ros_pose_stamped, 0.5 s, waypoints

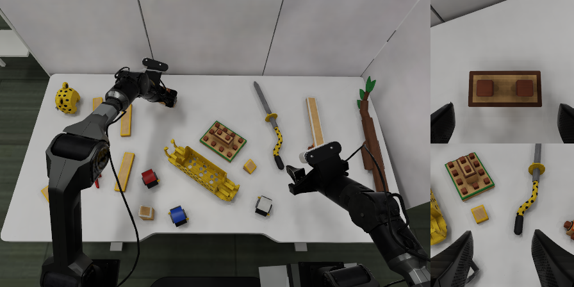R 256 -216 216, 63 31 -71, 43 -90 -1, 51. L 551 175 71, 44 -15 -89, -33 -94 0, 88. Camera 4 -2 856, 43 -1 -90, 2 -100 2
right_pose: {position: {x: 0.2559, y: -0.2163, z: 0.2156}, orientation: {x: -0.902, y: -0.203, z: -0.370, w: 0.091}}
right_gripper: {position: 0.0515}
left_pose: {position: {x: 0.5512, y: 0.1747, z: 0.0706}, orientation: {x: 0.958, y: -0.161, z: 0.235, w: 0.040}}
left_gripper: {position: 0.0879}

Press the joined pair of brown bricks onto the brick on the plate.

right_pose: {position: {x: 0.2559, y: -0.2164, z: 0.2157}, orientation: {x: -0.902, y: -0.203, z: -0.370, w: 0.091}}
right_gripper: {position: 0.0513}
left_pose: {position: {x: 0.5723, y: 0.1722, z: 0.0613}, orientation: {x: 0.952, y: -0.160, z: 0.257, w: 0.040}}
left_gripper: {position: 0.0891}
